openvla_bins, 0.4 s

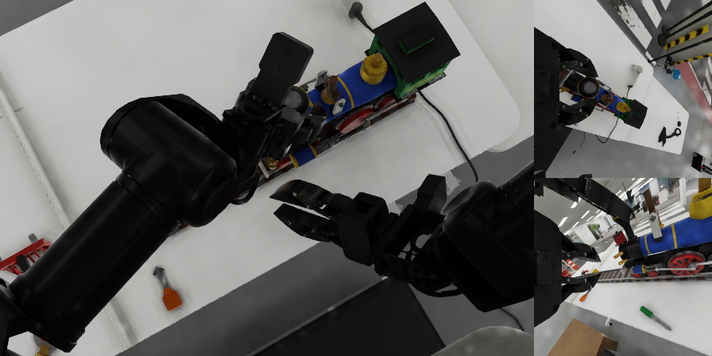R 23 36 968, -76 -23 61, 22 79 57, 29. L 40 -112 942, 30 -32 90, 86 49 -11, 57. Camera 1101, 0 -21 -98

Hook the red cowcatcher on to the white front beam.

128 128 128 128 128 128 82 116 143 96 132 122 112 157
